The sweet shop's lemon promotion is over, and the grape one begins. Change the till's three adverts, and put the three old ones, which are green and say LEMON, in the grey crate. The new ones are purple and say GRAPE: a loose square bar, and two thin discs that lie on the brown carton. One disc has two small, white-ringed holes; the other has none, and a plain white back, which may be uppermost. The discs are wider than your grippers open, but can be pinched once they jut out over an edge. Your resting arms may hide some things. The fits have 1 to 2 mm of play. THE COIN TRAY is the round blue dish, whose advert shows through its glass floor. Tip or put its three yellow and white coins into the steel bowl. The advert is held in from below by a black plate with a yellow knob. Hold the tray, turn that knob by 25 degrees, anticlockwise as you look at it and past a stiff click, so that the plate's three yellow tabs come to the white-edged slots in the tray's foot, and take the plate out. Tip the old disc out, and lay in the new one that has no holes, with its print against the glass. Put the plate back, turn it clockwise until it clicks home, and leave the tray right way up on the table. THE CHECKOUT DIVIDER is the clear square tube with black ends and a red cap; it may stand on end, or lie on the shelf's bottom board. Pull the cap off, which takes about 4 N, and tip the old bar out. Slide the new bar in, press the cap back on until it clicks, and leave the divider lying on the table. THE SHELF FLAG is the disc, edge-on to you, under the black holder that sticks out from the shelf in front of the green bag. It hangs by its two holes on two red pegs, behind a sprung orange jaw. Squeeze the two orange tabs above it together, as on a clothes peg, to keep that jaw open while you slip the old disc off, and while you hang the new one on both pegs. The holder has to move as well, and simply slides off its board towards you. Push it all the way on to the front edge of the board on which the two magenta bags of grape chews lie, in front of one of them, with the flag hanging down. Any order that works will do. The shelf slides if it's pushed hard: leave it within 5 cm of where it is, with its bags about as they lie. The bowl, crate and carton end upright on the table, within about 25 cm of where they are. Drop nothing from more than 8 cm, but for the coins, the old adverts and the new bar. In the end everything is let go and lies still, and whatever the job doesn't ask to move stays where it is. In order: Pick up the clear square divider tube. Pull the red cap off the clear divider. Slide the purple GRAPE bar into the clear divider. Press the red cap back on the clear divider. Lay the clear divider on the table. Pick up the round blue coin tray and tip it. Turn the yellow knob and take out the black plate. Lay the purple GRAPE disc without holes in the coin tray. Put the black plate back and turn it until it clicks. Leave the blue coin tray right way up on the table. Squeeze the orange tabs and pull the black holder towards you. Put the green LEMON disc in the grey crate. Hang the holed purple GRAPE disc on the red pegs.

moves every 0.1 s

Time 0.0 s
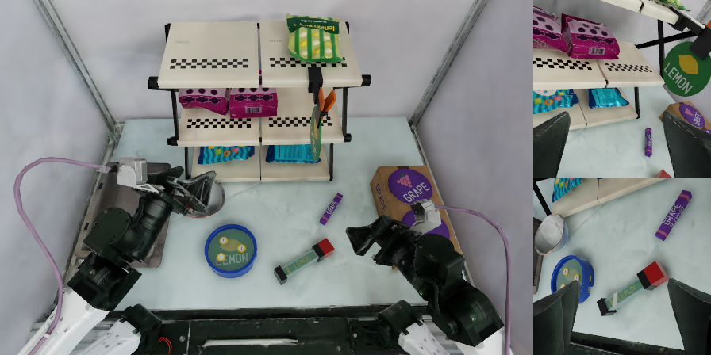C556 R556668327470536588584553507084 L463633343537486592584462461085

R497504505495500502479 L508512496498503504469
R494507509490500504479 L517525493496506508469
R492510513486499505486 L523536490495509512478
R490508514486499507500 L525541489494509514500
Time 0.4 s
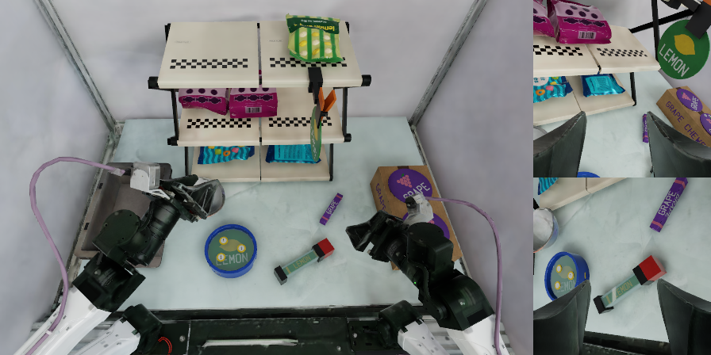C556 R555674331471547584585553500063 L469640341544492589583466456054

R487500512487498509500 L523541490495509515500
R486493511490497511500 L523540491495509515500
R486491512490498511500 L523542492495508515500
R487493512489499511500 L524543492495509516500
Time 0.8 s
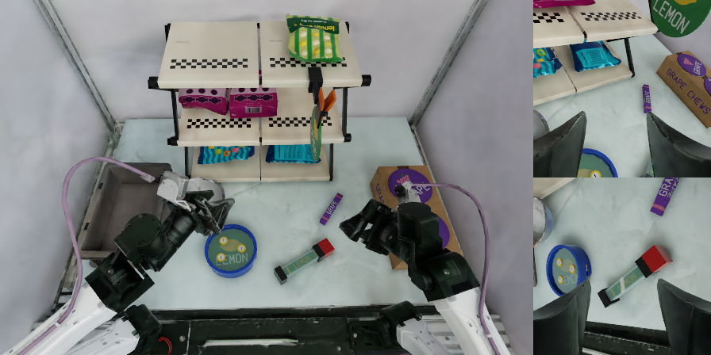C556 R553678335468559574582557491063 L477651337554504584582473449054

R486493512489499510500 L524542491495509515500
R487494513489499510500 L523540491495508515500
R488494513489500510500 L523540491496509515500
R488494513489500510500 L522539491496509515500
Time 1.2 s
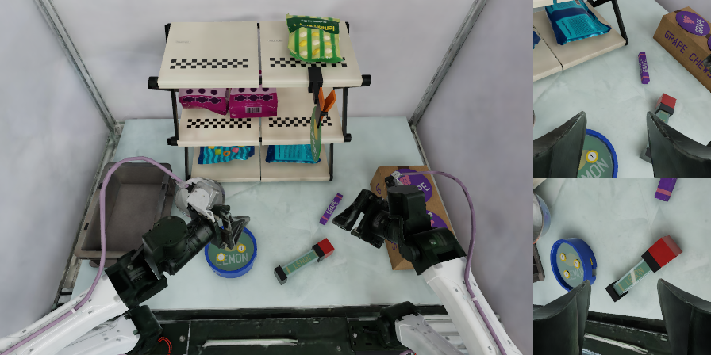C556 R549682339464568563578559481063 L485664334561519577579481442054

R488493513489500510500 L522540491496508515500
R488495513488500510500 L523539490496509514500
R488495513488500510500 L524538489496510513500
R488495513488500510500 L522538490496509513500
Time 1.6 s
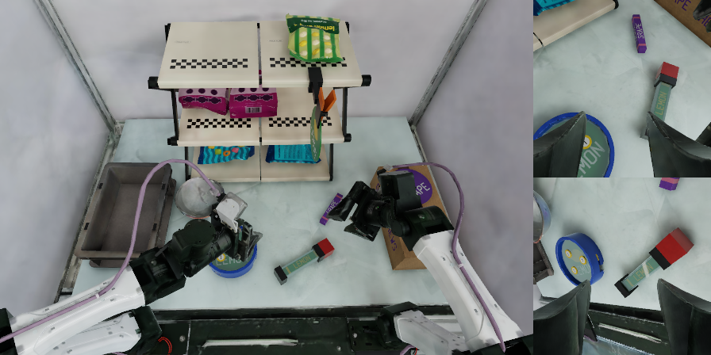C556 R546685343460575552575560471063 L493678331564534569576489435054

R487495514487500510500 L523536490496510513500
R488496513487500510500 L524533490497510512500
R488496513487500510500 L526532489497511511500
R488497512486500510500 L528530489497511510500
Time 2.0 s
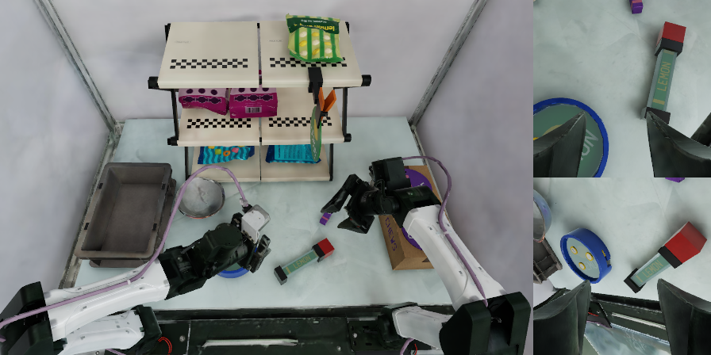C556 R543688347455580540571559462063 L498693328562551559571496429054

R488496512486500509500 L529525490497511508500
R488496513486500509500 L532521491498512507500
R488497512486500509500 L535516493498512506500
R489496511486500509500 L537510495499511504500
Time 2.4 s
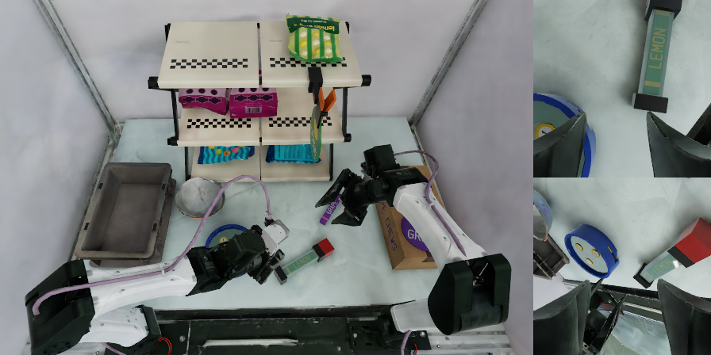C556 R540691352450583527568556453063 L504707323559565548563500423054

R491494507490500508500 L531501497500509501500
R492493505491501507500 L528499498500508500500
R493492503492501507500 L525498499500507499500
R494491505492501506500 L525499499500506499500
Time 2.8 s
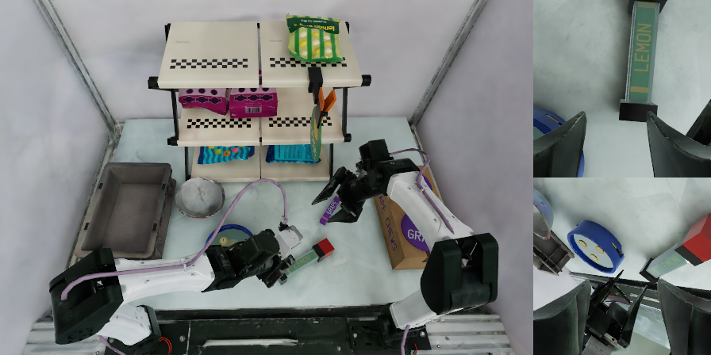C556 R538693354447583519566554448063 L509712322558570542558501419054

R494492505493501506500 L523500498500506500500
R495492503494501505500 L521497499501505499500
R495491502495501505500 L521493501501505498500
R496490502496501504500 L519493501501504498500
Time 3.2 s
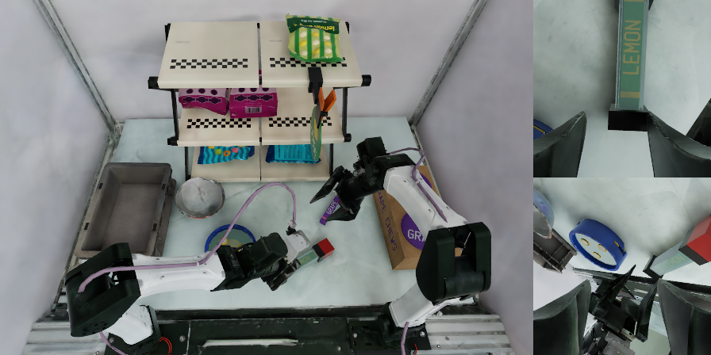C556 R537694355445583515565553445063 L512716321557573539555501416054

R496490503496501504500 L518493501501504498500
R497491503496501504500 L517495500501504498500
R497491503496501504500 L516497500500504499500
R497490501496501504500 L513497500500503499500
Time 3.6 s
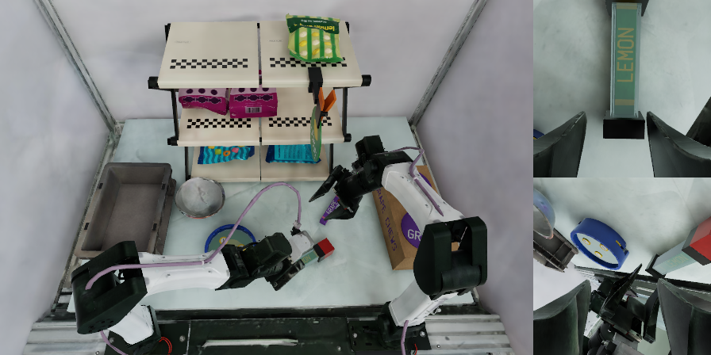C556 R536694356445582512565552444063 L514716321557573537553501415054

R497489500497501504500 L511497500
R498489500498501503500 L510493501501502498500
R498489500499501503500 L510490502501502497500
R498489501499501503500 L510490502501502497500
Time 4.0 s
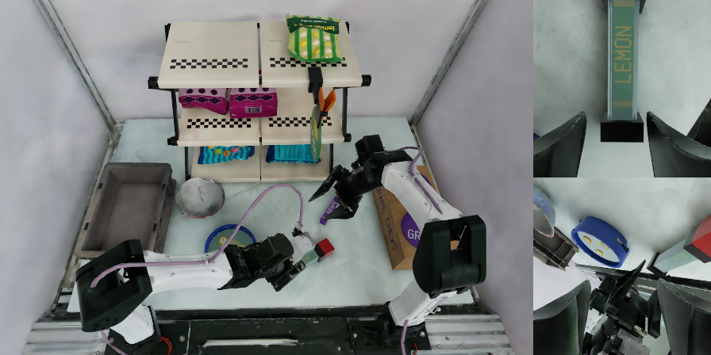C556 R536694356444582511564552443063 L515717321557574536553501415054

R498491500 L509491502501502497500
R499494500 L506494501
R500498499 L503497501
hold
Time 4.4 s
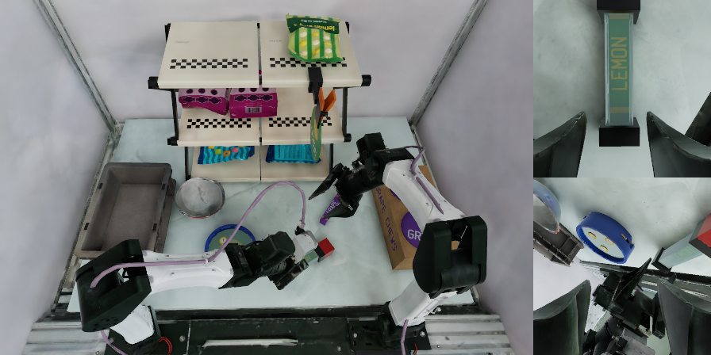C556 R536692356442581511562552442063 L516715321559572536551501414054

hold
hold
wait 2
L508506504
L515511507
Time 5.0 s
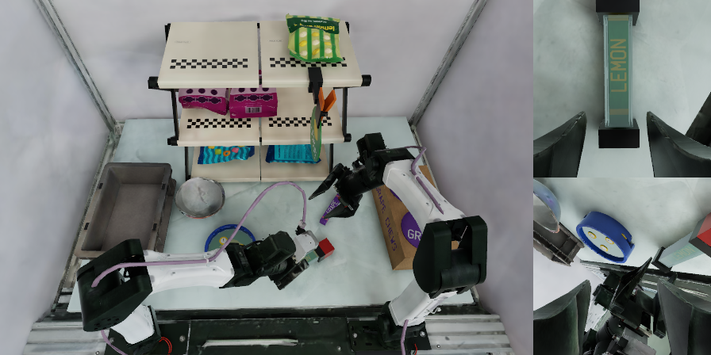C556 R536692356442581511562552442063 L517716321559573536551501414054

L519514509
L515510507
L513505506
L512502505502499497500
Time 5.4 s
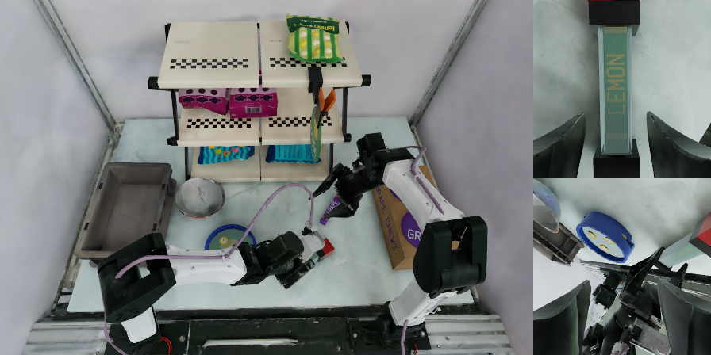C556 R536692356442581511562552442063 L521721323558573535551501414054

L512503506502499497500
L508504505
L506504505
L507502505
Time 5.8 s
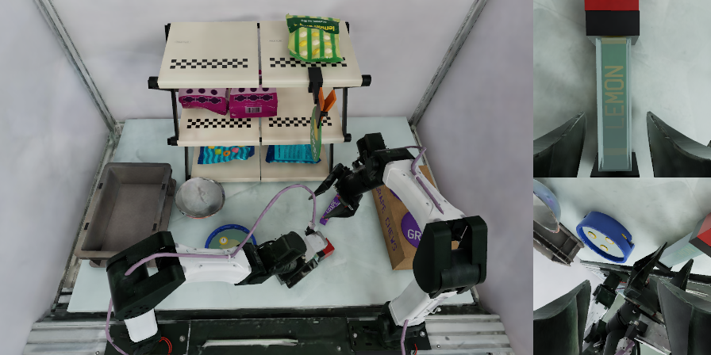C556 R536692356442581511562552442063 L523723324559573535551501414054

L508502505
L508503506
L506503505
L504501504
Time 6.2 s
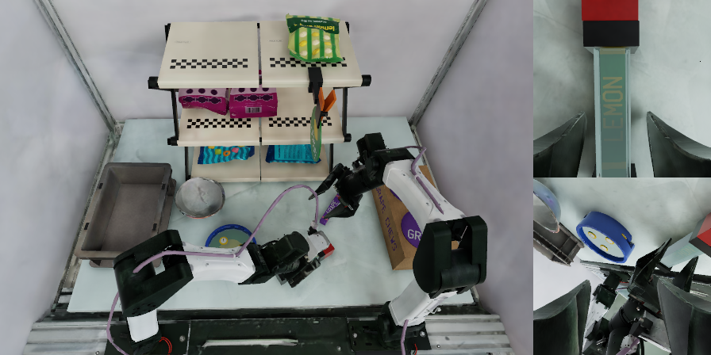C556 R536692356442581511562552442063 L525724325559573536551501414054

L503499503
L502498502
L502498502
L501498502501500499460
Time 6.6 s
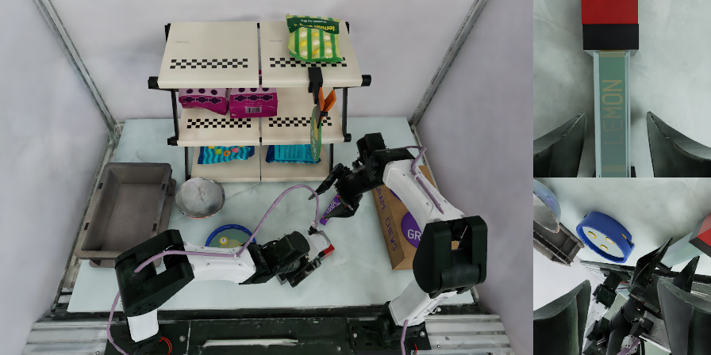C556 R536692356442581511562552442063 L526724325559572536551501414049

L500499502500500500460
L500499501500500500460
L500500500500500500473
L500500500500500500473
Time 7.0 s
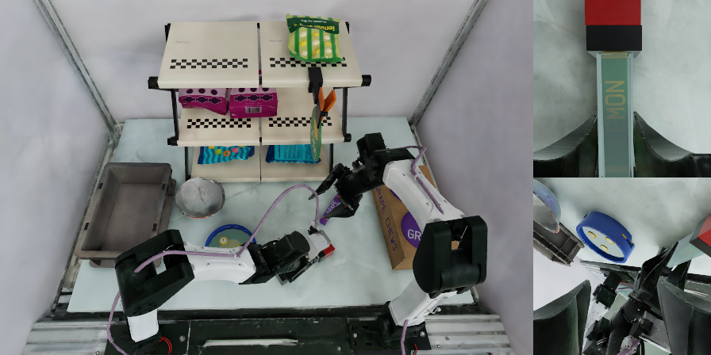C556 R536692356442581511562552442063 L526724326559572536551501414028

L500500500500500500473
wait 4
L500489500
L500479500
L496465501503499500490
L492452502506498500490
L492454502507498498490
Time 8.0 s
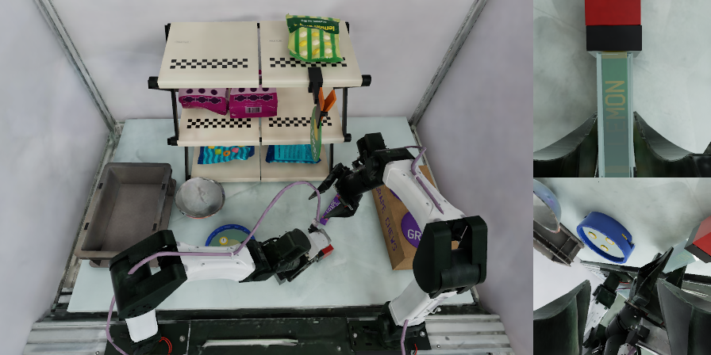C556 R536692356442581511562553442063 L524720325557574536551503414028

L486454506514495498490
L480460508520493499490
L470465508525492501490
L461469509527490503490
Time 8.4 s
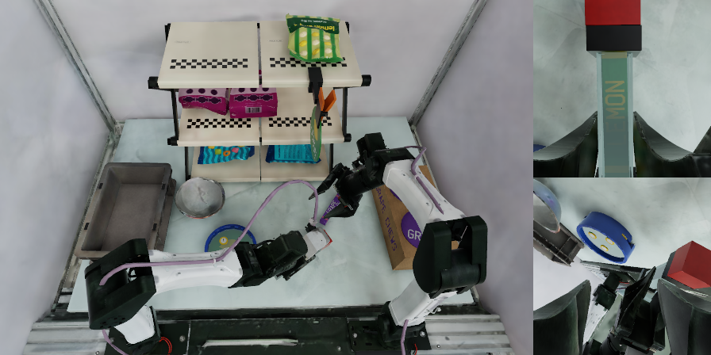C556 R536692356442581511562553442063 L520709325556567548553516417028

L458470513529489503490
L461467517530487501490
R491494489496498501500 L466468517528488500490
R484489480493496502500 L471470516525489499490
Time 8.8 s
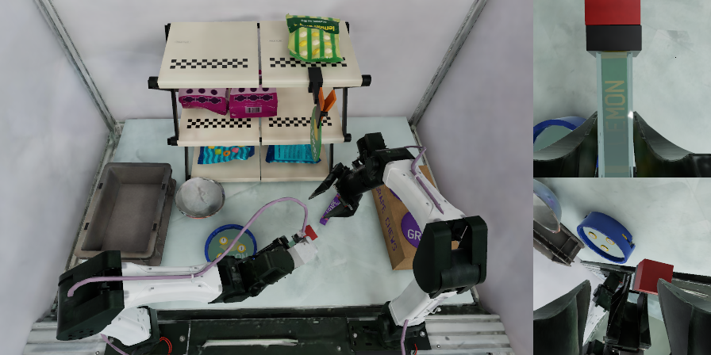C556 R536691356442581511562553442063 L510704326549557566556537426028

R480486474491495503500 L476473514521490498490
R482488474491496503500 L482479511516492498490
R483488473490497504500 L486483509512493497490
R485487475491497504500 L489486508509494497490
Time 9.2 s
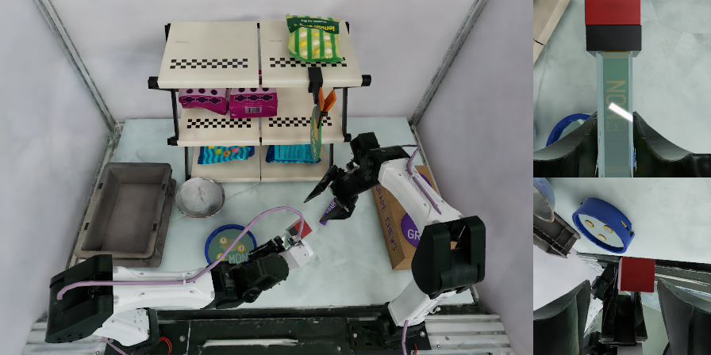C556 R532690352441581505564550442063 L507700328546549574558546433028

R484485475491497504500 L489488506508495497490
R485485476492497504500 L489489505507495497490
R487486478493498504500 L489489504506495497490
R489487479493498504500 L490489504506495497490
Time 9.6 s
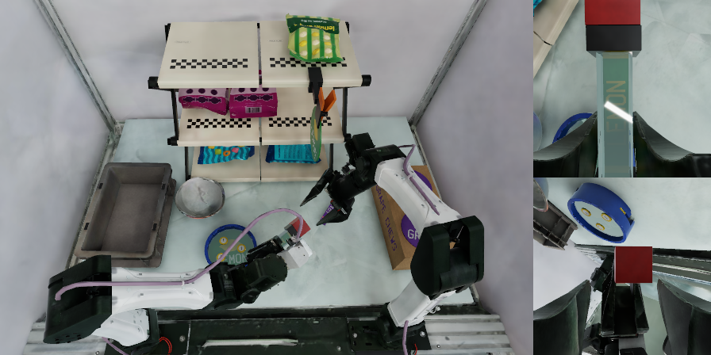C556 R529688349441580500565548441063 L506699328545548576559548435028

R489486480494498504500 L491490504505496496490
R489485480495498504500 L492491503505496497490
R489485480495498504500 L492492503505496496490
R491486482496498504500 L492492503504496497490
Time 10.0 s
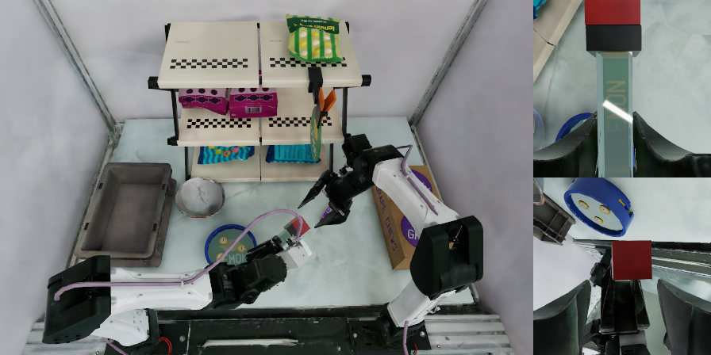C556 R528687346440580496565546440063 L505699329544546577559549436028

R493486484496499503500 L492492503504496497490
R494487486497499503500 L493492503503497497490
R494487487497499503500 L496494502503497498490
R494488487498499503500 L499498501
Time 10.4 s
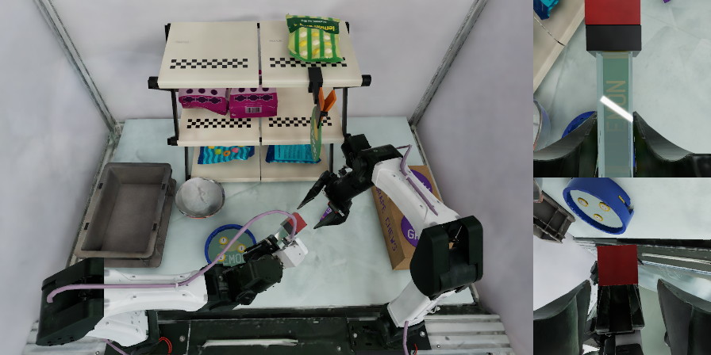C556 R527687346440580495565546440063 L504696329543542580562550440028

R495488487498499503500
R495489489498499503500 L500503500
R498492492 L500504500
R499496496 L500504500
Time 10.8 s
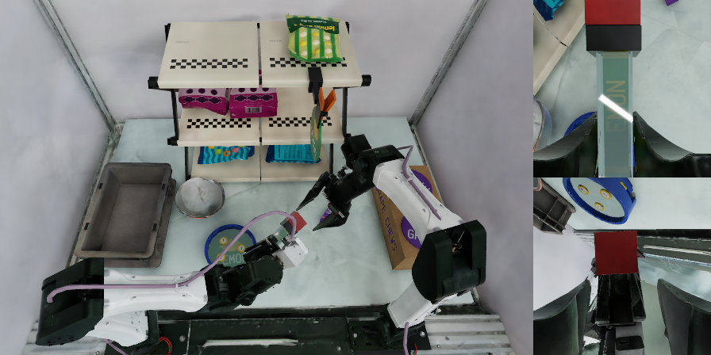C556 R526684343438578494564547439063 L504696329543541580563550441028

L500504500
L500504500
L500504499
L500503499
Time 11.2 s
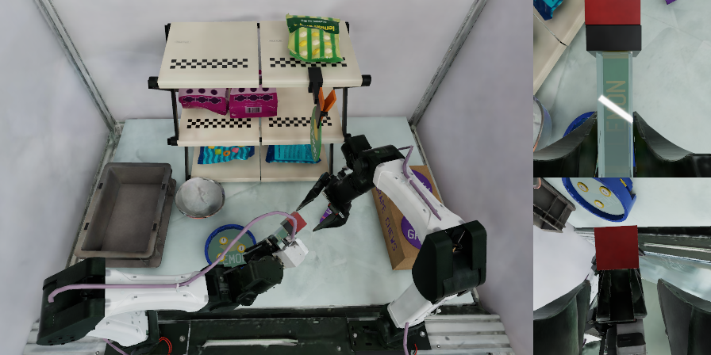C556 R526684342437578493564546439063 L504696329543542580563550441028

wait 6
R494507502502499499500
R489512504502498499500
R486515505503497499500
R487519505
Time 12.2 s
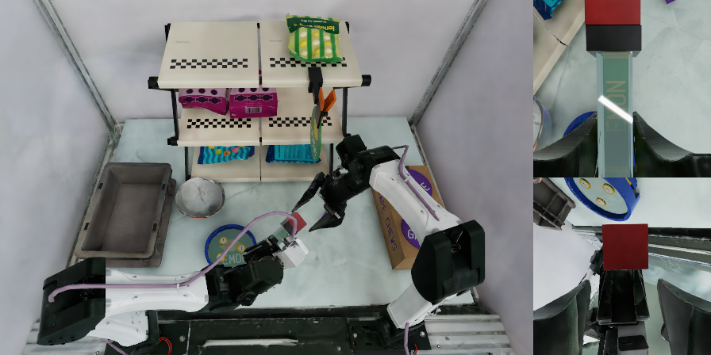C556 R523683342437577493566549443063 L504697329543542580563550441028

R491522505
R494524504
R497523503498502497500
R497522503498502497500
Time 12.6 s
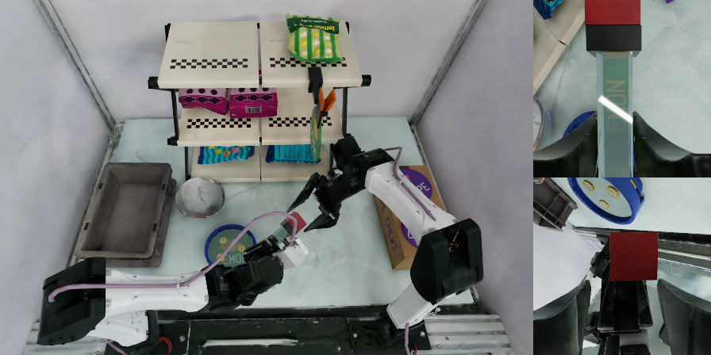C556 R520685343436577494565550443063 L503697329543542580563550441028

R497522502498502497500
R496524501498501497500
R497524501498501497500
R498522502498501497500
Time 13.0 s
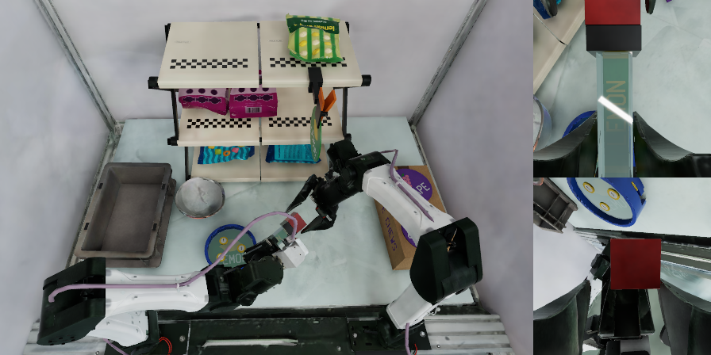C556 R518687342436576494565551443063 L503697329542542580562550440028

R500520502498501496500
R501518502498501496500
R502518501498501496500
R503517501498501497460
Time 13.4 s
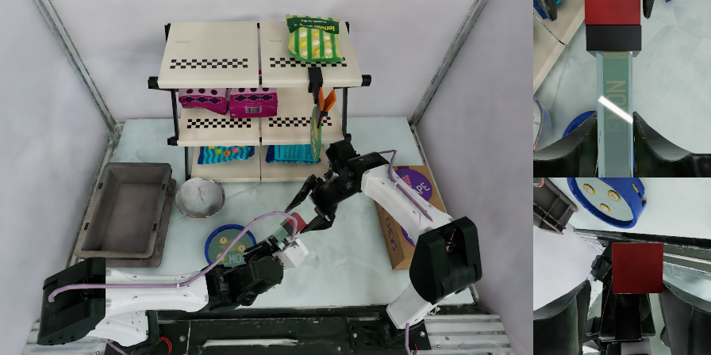C556 R518688343436577495565550443058 L503697329542542580563551441028

R503517501498501497460
R502514501498501497460
R500508503500500499460 L504498498
R500505504501500499460 L505496499500501497490
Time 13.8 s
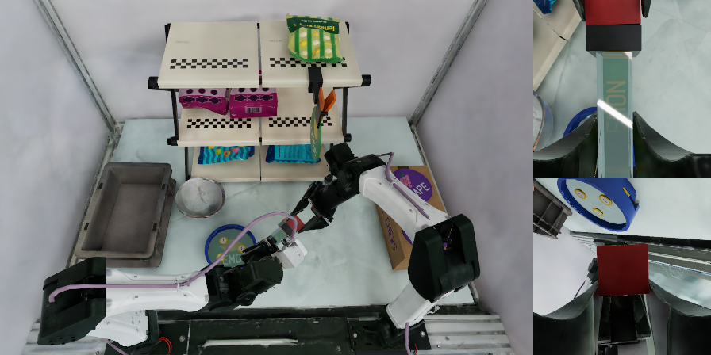C556 R518691342438578492566547442040 L502698329541544580562552441028

R501504504501500499460 L505495500500501497490
R501503504 L505495500500501497490
R501503504 L506495500500501497490
R501502504 L506494500500501496490
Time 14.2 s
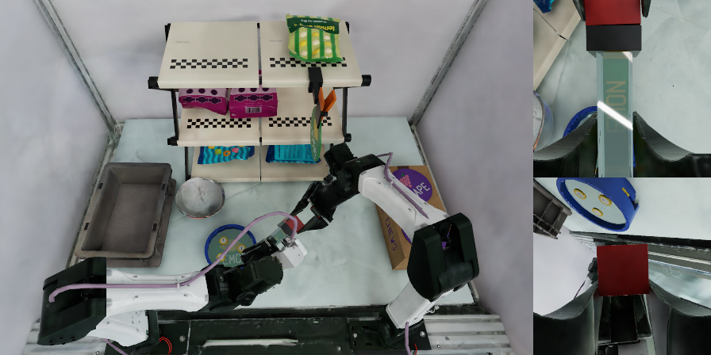C556 R518691342437578492566547441040 L502698329541544580561552440028

R501501504 L506494500500501496490
R501501503 L505494500500501496490
R501501503 L505494500501501496490
R501501503 L505494500501501497490
R501501503 L505494500501501497490
R501500503 L505494500500501496490
R501500502 L505494500500501497490
L505494500500501497490
L505494500501501497490
L505494500501501497490
R506498505 L505494500501501497490
R511496509 L504494500501501497490
R516494513 L504495500
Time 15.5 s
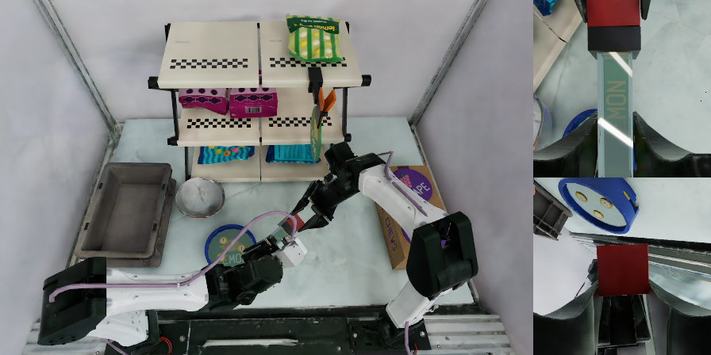C556 R519691343438578492566547442040 L503697330542542580563550440028

R519492515 L501497499
R517492512 L497501499
R517490511 L493505498499499505490
R515489508 L491508499499498506490
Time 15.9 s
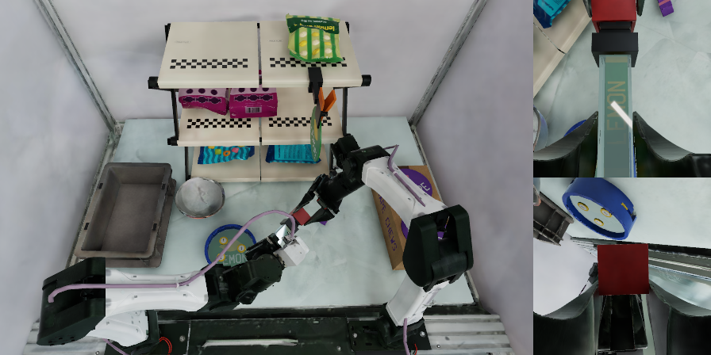C556 R524692349440580494567546442040 L506695329547539579564547439028

R513488505 L490508499499498506490
R508486498498499504490 L488510503499497507490
R505483493496498505490 L487512505499496508490
R502481490495498505490 L487513505499496508490
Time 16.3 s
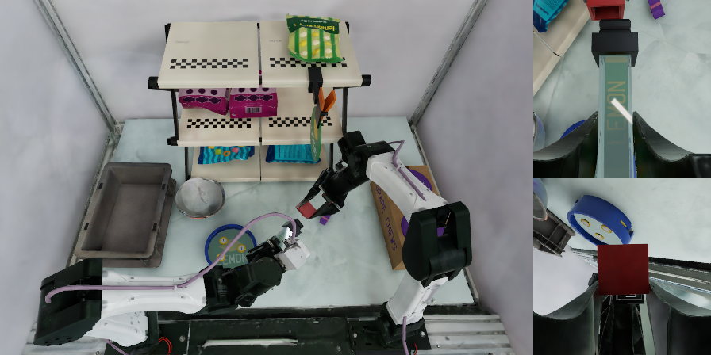C556 R528693354442581498568547444040 L506694328548539578562547438028

R502481489495498506490 L488511505499496507490
R502482487494498506490 L491508505500496505490
R502482485493498506490 L494506504500497503490
R500482485493499506490 L498504502
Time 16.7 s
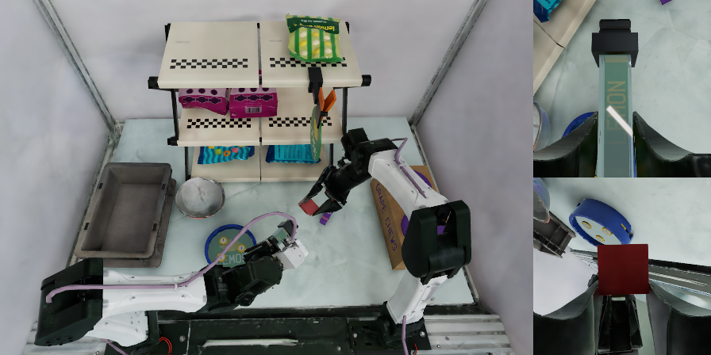C556 R529692356442581499568548444040 L504697329544542579561550439028

R497482484493499506490 L500502501
R496483483493499506490
R496483483493499506490
R496483483493499506490
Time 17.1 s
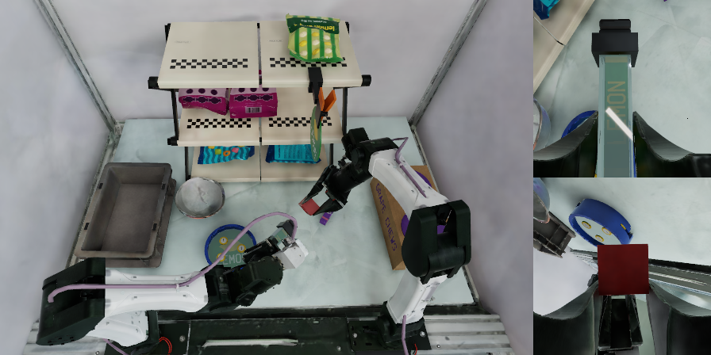C556 R530692355442581498568547444040 L503697329543543579562550439028

R495483483493499506490
R496484486494499506490
R496487488495499505490
R498490491497499503490
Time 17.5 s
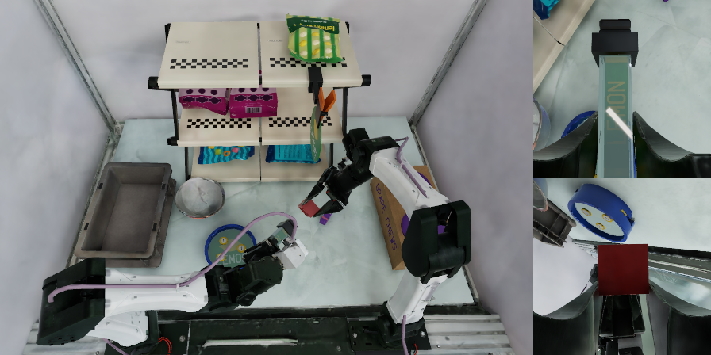C556 R529689352439579493567547442040 L504697329543542579562550439028

R499494495
R499496498
R500497500
R500498501
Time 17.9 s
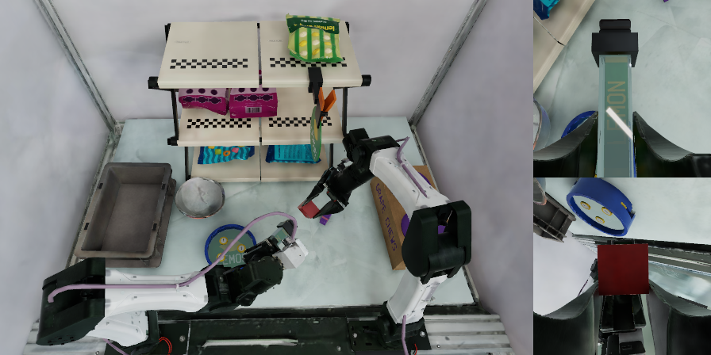C556 R529688351438578492566546441040 L504697329543542579562550439028

hold
hold
hold
hold
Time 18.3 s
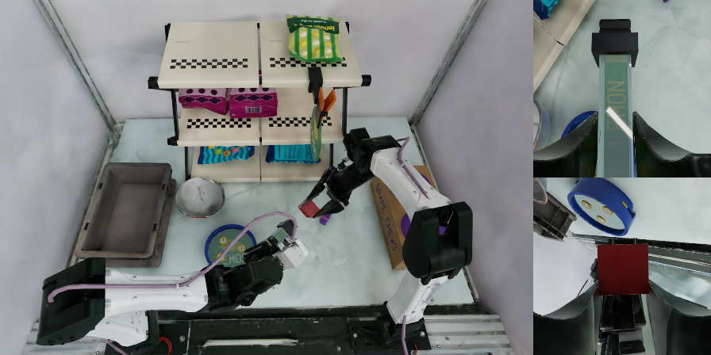C556 R529688351438578492566547442040 L504697329543542579562550439028

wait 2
R504504497504500497490 L485499500500496504490
R507507493507500493490 L469498501500493508490
R511511488509500490490 L454496501500490512490
R511513489507500490490 L458495501500491510490
R510520488507500489490 L453497501500489512490
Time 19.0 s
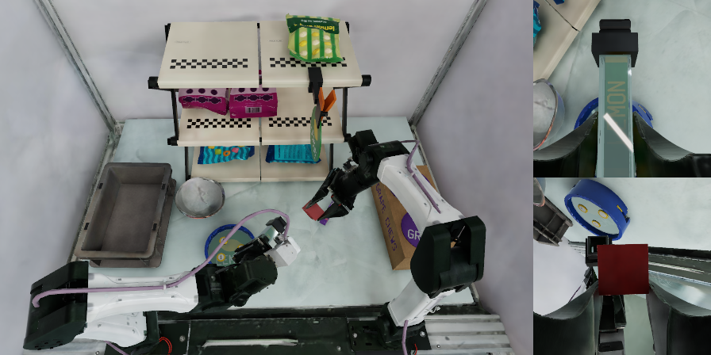C556 R532686349442581500568549446040 L496694329536544582564553444028

R507525488507500487490 L449502501500488514490
R507529483509500485490 L441503501499487517490
R505523488508500487490 L450501501500489514490
R505521493509502488490 L448500501500489515490
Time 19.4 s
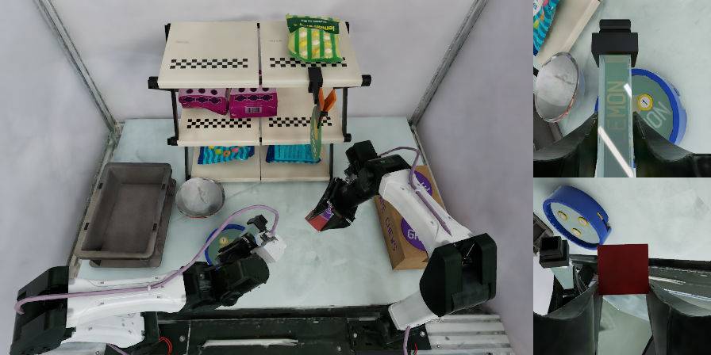C556 R533690343450586507574547453040 L485693329524547585564558450028

R506523497510504487490 L446501500500488516490
R506528494510505486490 L439501500500487518490
R505523496508505488490 L448500501500489516490
R502521500509505488490 L447499500500489516490
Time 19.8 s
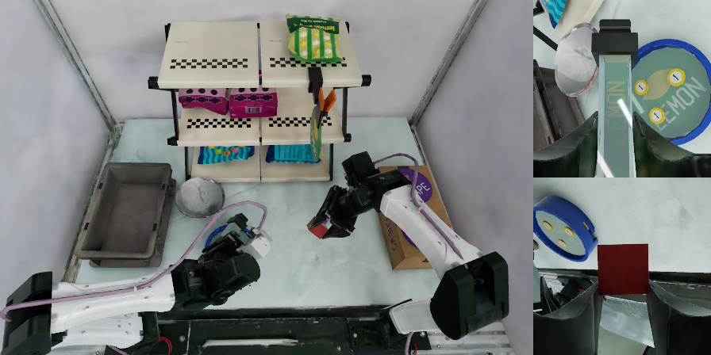C556 R534693339458589516578545457040 L473693329511549586563564456028

R500522503510505487490 L444500499500488517490
R497527500511505485490 L438499499500487519490
R499524501509505487490 L447498499500489517490
R498522505510506487490 L445499498500489518490
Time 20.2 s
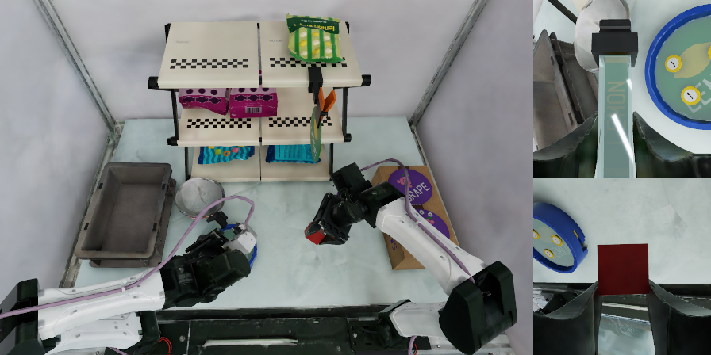C556 R532697336465591523583541462040 L462692330499550587561569461028

R496522508511507486490 L443499497500489519490
R493525506511507484490 L437499497500487520490
R495522506509506487490 L445499497500490519490
R495522511510508487490 L444502496499490521490
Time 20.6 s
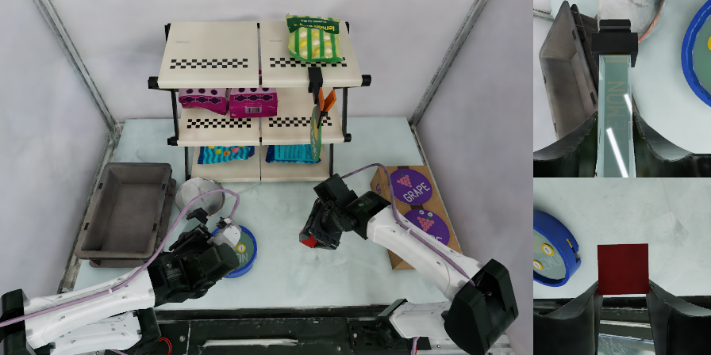C556 R529700335475592532587535466040 L450689330485549586560573469028

R494523515511508485490 L441504495498490523490
R489526515511508483490 L434505494497488525490
R492526513509507485490 L443505493496491524490
R492524521510509485490 L444504492496492524490
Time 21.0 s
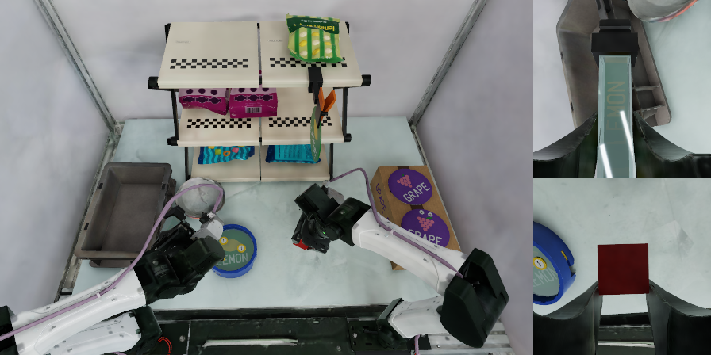C556 R525704336486591539591528468040 L437688331471547584558578476028

R490519528512509485490 L444504492495492525490
R485519531514509483490 L437504492495490527490
R486515528513507486490 L449503493495492524490
R487514531514508486490 L452502494495493523490
